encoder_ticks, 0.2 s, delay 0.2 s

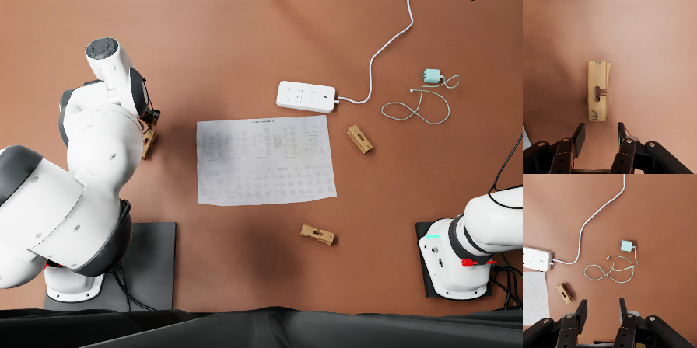R joints 4 -8 -1 -106 0 96 -1, 510 -497 428, -4 0 -100, 8 -100 0, 44. L joints 56 -41 -91 -152 -63 133 -148, 354 369 83, 0 3 -100, 26 96 3, 44. Camera -165 29 1102, 33 -1 -94, -1 -100 1
2098,1959,2036,842,2051,3140,2033,44,2681,1583,1007,319,1335,3557,368,44

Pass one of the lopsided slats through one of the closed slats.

2118,1884,2059,688,2053,3237,2043,45,2689,1593,1001,325,1321,3558,393,45
